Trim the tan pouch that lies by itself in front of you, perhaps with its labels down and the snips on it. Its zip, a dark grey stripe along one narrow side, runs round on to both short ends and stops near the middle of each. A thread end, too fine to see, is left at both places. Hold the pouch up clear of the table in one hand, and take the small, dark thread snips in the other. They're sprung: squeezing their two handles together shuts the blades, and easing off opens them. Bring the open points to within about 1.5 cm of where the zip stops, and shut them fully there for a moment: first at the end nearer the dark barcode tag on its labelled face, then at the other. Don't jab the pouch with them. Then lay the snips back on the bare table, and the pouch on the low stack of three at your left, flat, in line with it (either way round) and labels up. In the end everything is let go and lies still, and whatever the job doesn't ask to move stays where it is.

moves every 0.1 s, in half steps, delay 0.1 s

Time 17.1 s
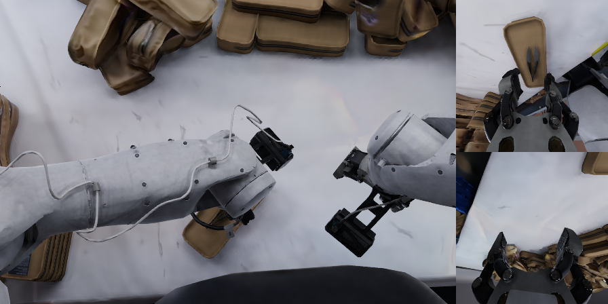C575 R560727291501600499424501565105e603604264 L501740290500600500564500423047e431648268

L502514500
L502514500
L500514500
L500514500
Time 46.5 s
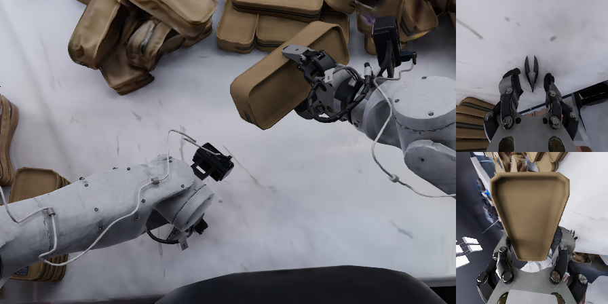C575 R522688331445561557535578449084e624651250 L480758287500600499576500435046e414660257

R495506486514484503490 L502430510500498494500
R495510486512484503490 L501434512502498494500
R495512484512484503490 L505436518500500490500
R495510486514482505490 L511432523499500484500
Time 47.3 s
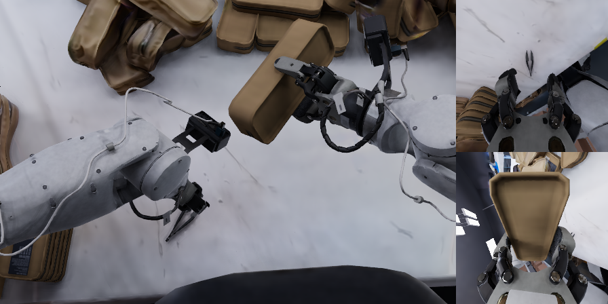C575 R518686327428544553537590477084e627651245 L483732294519598496575483436078e405650256

R500514490506490500490 L505456522499498486540
R498512490508488500490 L505458526499496486530
R497508488514484503490 L509444526497498480516
R497514484512482503490 L506432536499498478500
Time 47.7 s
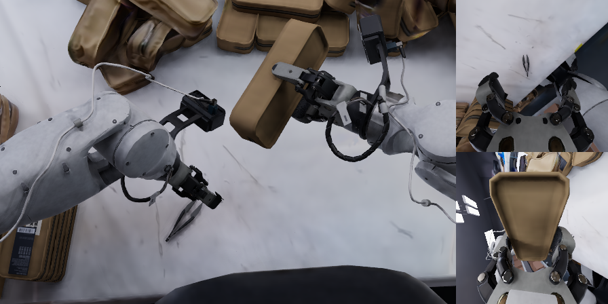C575 R517685325422537550536592489084e628651244 L485721299533594495572471437119e402648254

R501514488506490500490 L503458524501498486500
R498512490508490500490 L505458524499498486500
R495510486514484503490 L509444526497498480500
R495514484512482503490 L506434536499496478500
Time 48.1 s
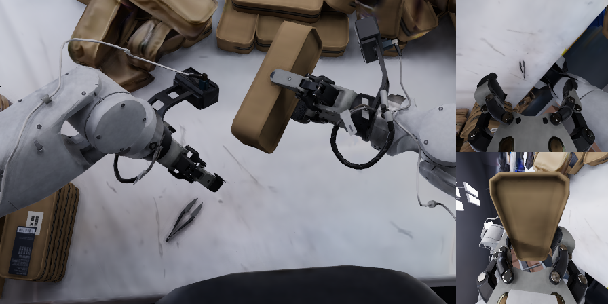C575 R516685324416530546534594501084e628652243 L487711304545589493568461438120e401647253

R493514482516478503490 L508438534497498472500
R489510481522474505490 L512442535496498466500
R489514479520474505490 L513460533496496464500
R489516479520474505490 L513474529496496464500
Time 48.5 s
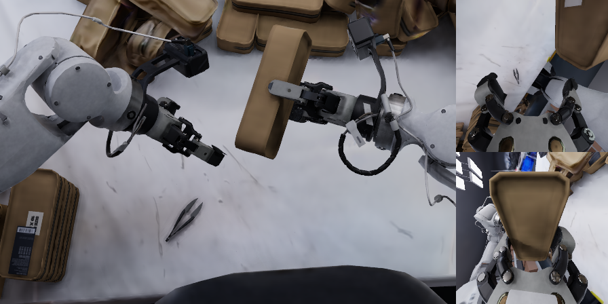C575 R514684320408520535528594520084e626653245 L490699310565576492557445439120e400648252

R489514479522472505490 L511482525494496464500
R489514479522472505490 L513482525494496464500
R491514480520474505490e481526513 L513482525494496464500
R491516480520476503490e481526513 L515482525494496464500
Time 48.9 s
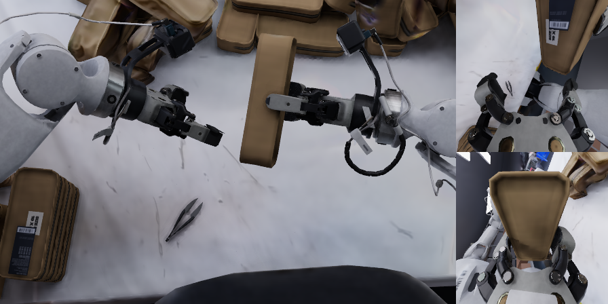C575 R512685316402510519517590540084e624656248 L493695315583555490540429443120e402653252

R492506490516484503490 L513482525494496464500
R494502494510488502490 L515480523494498464500
R498502496506492500490 L513482525494498464500
R500504498 L513482525494496464500
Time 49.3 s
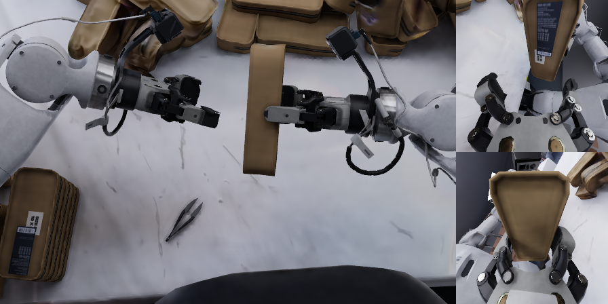C575 R511686314401506511511587548084e621659249 L497690319595530489519418446120e407659253

R500502496 L513484525494496464500
R500502496 L513482523496498464500
L521484521496498466500
L527484521493498470500
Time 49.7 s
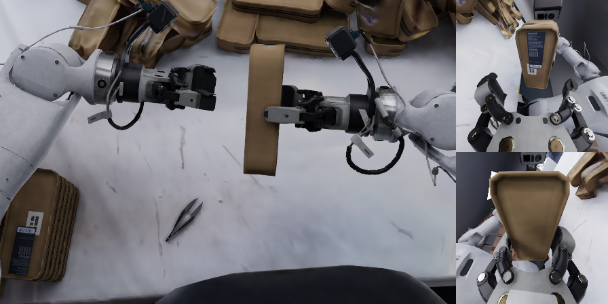C575 R511686314401507511511587549084e621659250 L500686324599503490498414449120e416665255

L538488512495498480500
L538492506498498490500
L532494499
L526494499500500496500
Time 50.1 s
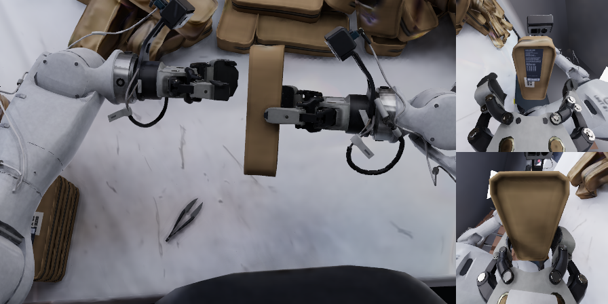C575 R511686314401507510511587549084e621659250 L507684325599493491490414451120e423667257

L520496499
L518498499
L514498501
L512498499
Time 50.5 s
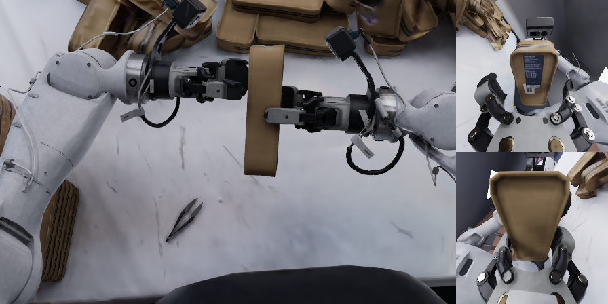C575 R511686314401507510511587549084e621659250 L511684325599492491489414451120e425668257

L512498497
L514498499
L514498499
L510498498
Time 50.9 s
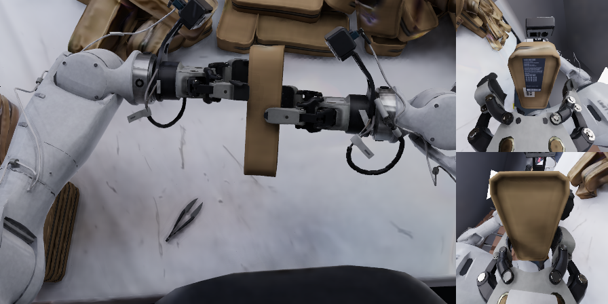C575 R511686314401507510511587549084e621659250 L513684325599492491488414451120e426668257

hold
hold
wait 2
L498494498
L498492496
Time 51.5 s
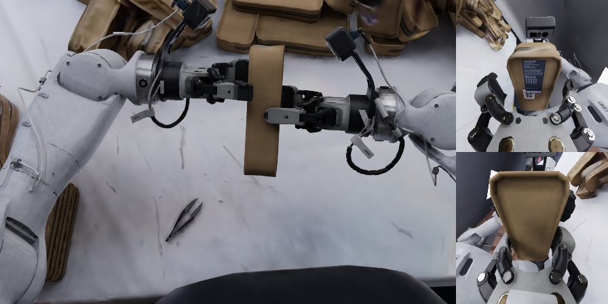C575 R511686314401507510511587549084e621659250 L514683325599492491488414451120e426668257

L498496498500500500460
L498500500500500500460
L500502500500500500460
L500500500500500500460
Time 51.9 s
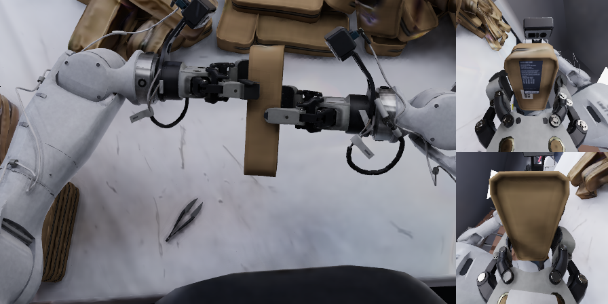C575 R511686314401507510511586549084e621659250 L514682324599492491489414451085e425668257

L500500500500500500460
L500500500500500500460
L500500500500500500460
R500500500498500500529
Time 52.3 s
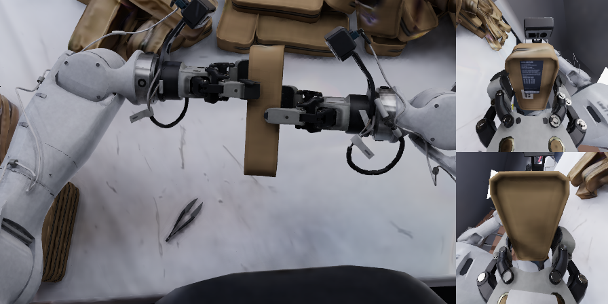C575 R511686314401507510511586549084e621659250 L514682324599492491489414451084e425668257

R500500500498500500529
R500500500500500500524
R500500500500500500506
hold
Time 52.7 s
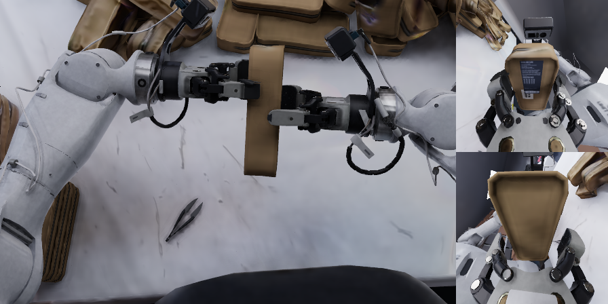C575 R511686314401507510511587548112e621659249 L514682324599492491489414451084e424668257

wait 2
R512498499 L486502499500500502490
R524498497 L472504499498498504490
R550496496 L454510496497496514490
R566494493 L444516491497494522490
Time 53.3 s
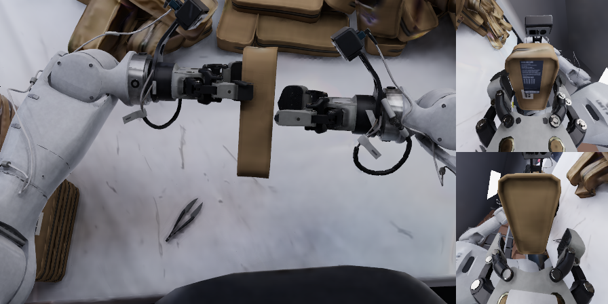C575 R516685313401507510511587548112e623658247 L509684324600497492493413452084e420667255

R548498498 L462508492499496514490
R548498498 L465510486497496518490
R562496493 L457518480495494530490
R552498500 L462510488497496522490
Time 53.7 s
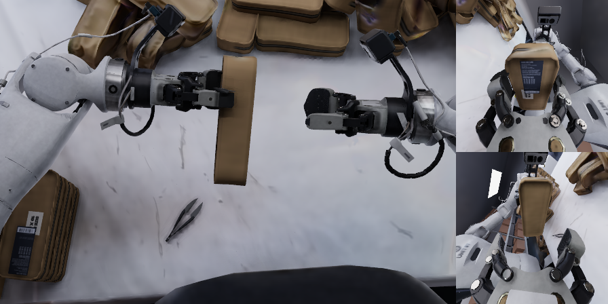C575 R527684312401507509510587549112e627655243 L499688321599514496511412455084e409664251

R532500501 L465506484499496522490e461488476
R528498497 L453518478497494532490e451482468
R522500501 L439516479496490536490
R508502502 L443516479496492536490
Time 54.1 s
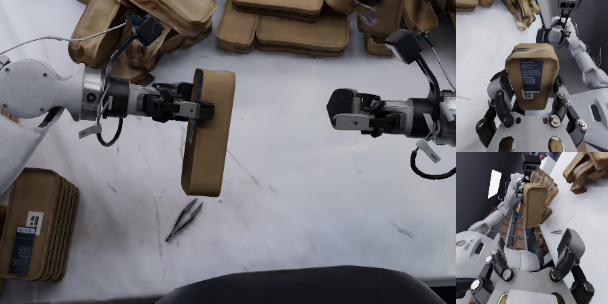C575 R533684312401507510511587548112e629654240 L490692318594535500532415458084e399660245

Re500510494 L445516478496494536490
Re500510494 L445518478494492536490
L443518475494492536490
L443518475496494538490
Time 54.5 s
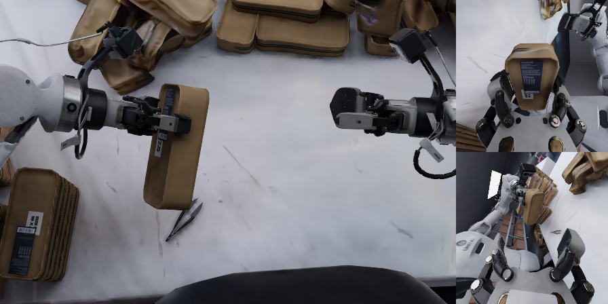C575 R533684312401507510511587549112e629654240 L478696313581559503556425465084e391653240

R500504498 L443518477496494538490
R500504496 L445516478496492536490
R500504498 L443518477494492536490
L443518477494492536490
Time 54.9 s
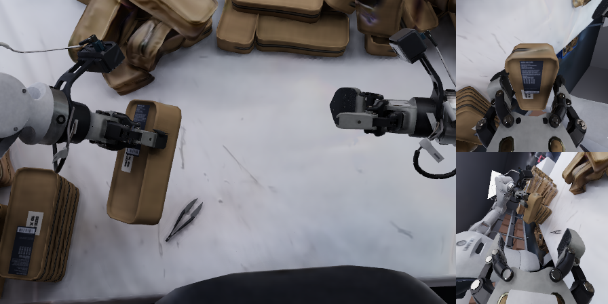C575 R533684312401507510511587548112e629654240 L465701308561579504577442471084e386647237

L445518478496492536490
L445518478496494538490
L443518477494494538490
L445516478494492536490
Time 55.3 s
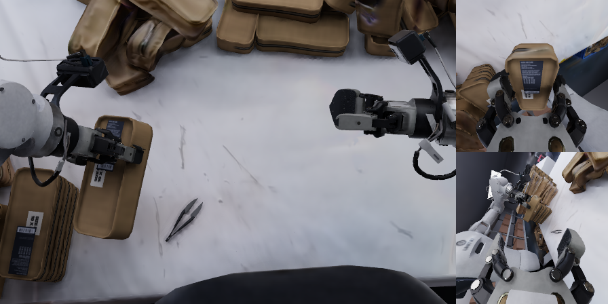C575 R533684312401507510511587548112e629655240 L453706304536593504591465478084e385642236

L443518477494492536490
L443518477494492536490
L441516477496492534490
L437516475497494530490
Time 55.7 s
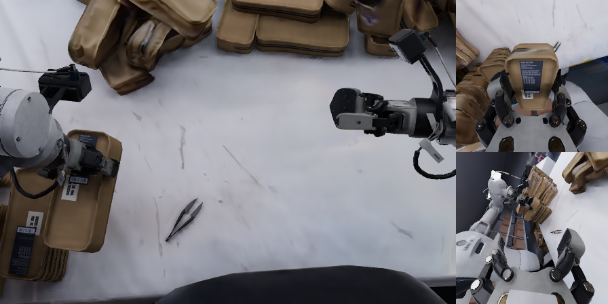C575 R533684312401507510511587548112e629655240 L441710299511599502598490485084e384639235

L433514477497496520490
L433510479497498512490e481470471
L437508481498498508490e481470471
L447510488
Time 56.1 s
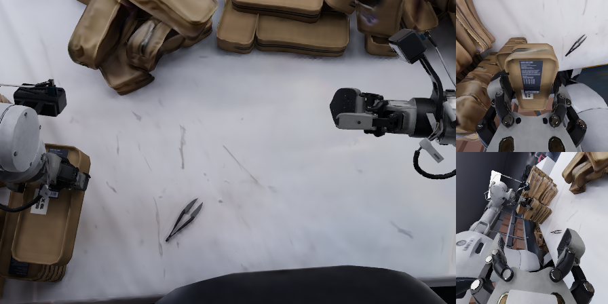C575 R533684312401507510511587548112e629655240 L427712294500600499599500487084e381635232

L458516490
L466516490
L470514491
L476512495
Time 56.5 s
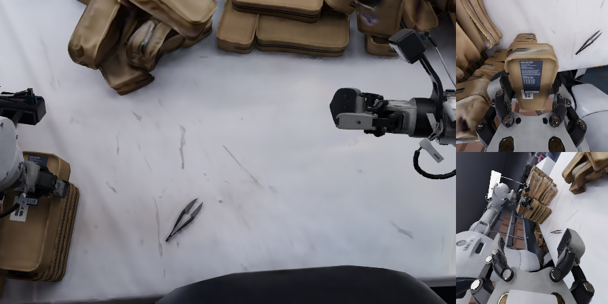C575 R533684312401507510511587548112e629655240 L420715293499600499599501487084e379634228

L482508497e496486492
Re500510494 L488508497e498484496
Re500510494 L488508499
L490510500
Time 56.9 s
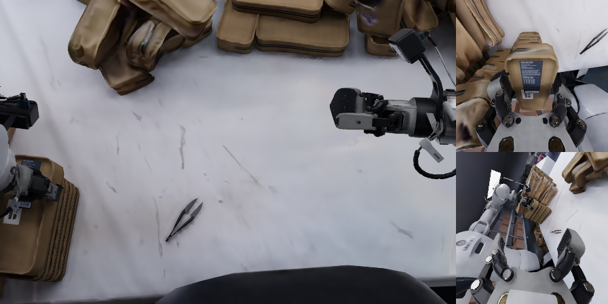C575 R533684312401507510511587548112e629655239 L418717292499600499599501487084e379633226

L492510500
L492512498
L492510498
L494506498
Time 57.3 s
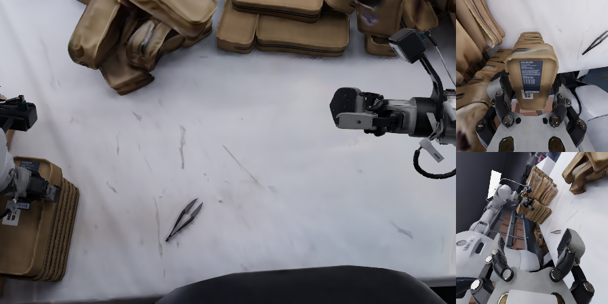C575 R533684312401507510511587548112e629656239 L417719292499600499599501487084e379633226

hold
hold
hold
hold
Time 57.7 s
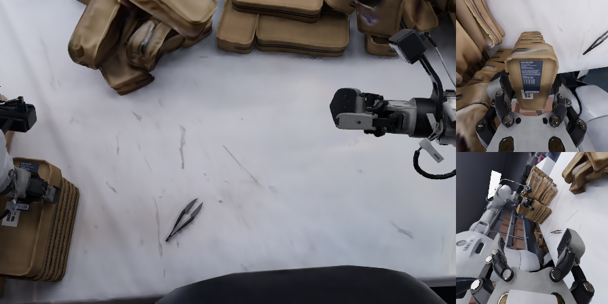C575 R533684312401507510511587548112e629656239 L417719292499600499599501487084e379633226

hold
hold
L500500500500500500514
L500500500500500500513
L500500500500500500510
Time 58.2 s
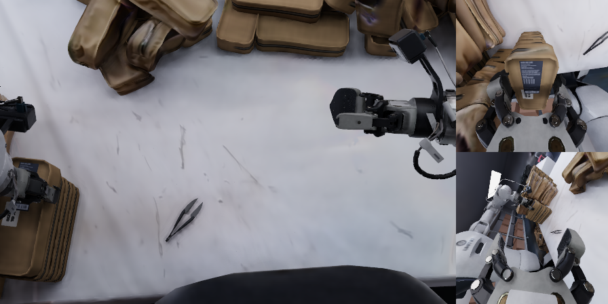C575 R533684312401507510511587548112e629656239 L416719292499600499599501487094e379633226

hold
hold
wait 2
L500484500
L500470500
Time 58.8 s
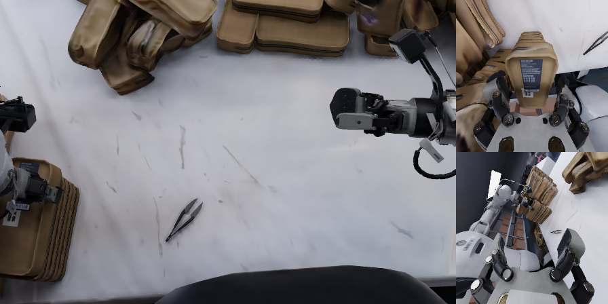C575 R533684312401507510511587548112e629656239 L416718291499600499599501487095e378632226

L508442504
L514424505
L526418507
L538420506
